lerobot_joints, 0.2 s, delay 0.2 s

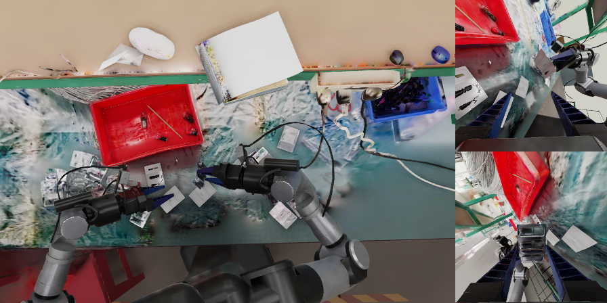R joints 12 -44 -3 -124 -97 54 -40, 305 -138 139, 46 76 -46, -53 -17 -83, 60. L joints -29 47 -31 -103 105 59 92, 305 -3 134, -4 -90 -44, -43 -38 82, 88. Camera 279 -217 1071, 7 -3 -100, -39 -92 0
{"right_j1.pos": 12.1, "right_j2.pos": -44.3, "right_j3.pos": -3.2, "right_j4.pos": -123.6, "right_j5.pos": -96.9, "right_j6.pos": 54.0, "right_j7.pos": -39.6, "right_grip.pos": 58, "left_j1.pos": -29.2, "left_j2.pos": 47.1, "left_j3.pos": -31.4, "left_j4.pos": -103.2, "left_j5.pos": 105.4, "left_j6.pos": 59.1, "left_j7.pos": 92.4, "left_grip.pos": 85}

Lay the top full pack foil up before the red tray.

{"right_j1.pos": 3.3, "right_j2.pos": -35.9, "right_j3.pos": 1.7, "right_j4.pos": -112.7, "right_j5.pos": -105.7, "right_j6.pos": 59.6, "right_j7.pos": -61.9, "right_grip.pos": 19, "left_j1.pos": -21.8, "left_j2.pos": 44.5, "left_j3.pos": -23.5, "left_j4.pos": -96.0, "left_j5.pos": 116.5, "left_j6.pos": 62.6, "left_j7.pos": 98.4, "left_grip.pos": 85}
